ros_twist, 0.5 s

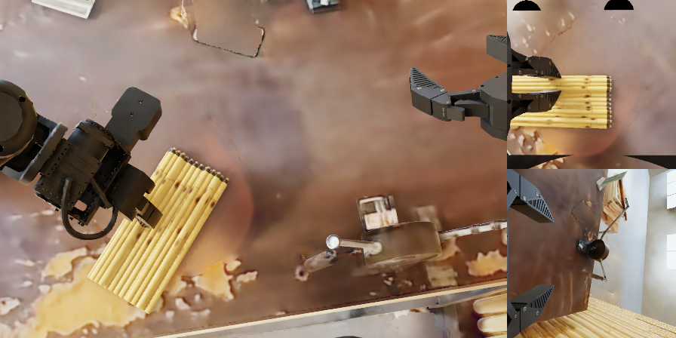R 477 -339 165, 77 22 -59, 26 -97 -2, 108. L 372 107 22, 0 0 -100, -63 -77 0, 23. Camera 146 -34 857, 30 -4 -95, -17 -99 -1

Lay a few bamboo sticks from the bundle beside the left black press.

right_twist: {linear: {x: 0.000, y: 0.000, z: 0.000}, angular: {x: 0.00, y: 0.00, z: 0.00}}
right_gripper: {position: 0.108}
left_twist: {linear: {x: 0.000, y: 0.001, z: 0.043}, angular: {x: 0.00, y: 0.00, z: 0.00}}
left_gripper: {position: 0.016}
